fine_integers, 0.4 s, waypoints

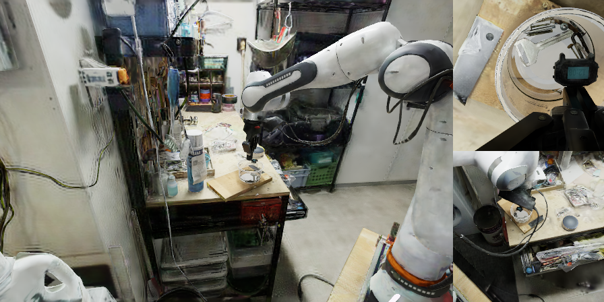R 593 -26 123, -2 9 -100, -27 96 9, 6. Camera 87 641 560, 62 -65 -44, -72 -70 1
59261,-2598,12289,4218,-31059,-1471,565

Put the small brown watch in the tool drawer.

58463,-3113,13160,3882,-30945,-1252,0
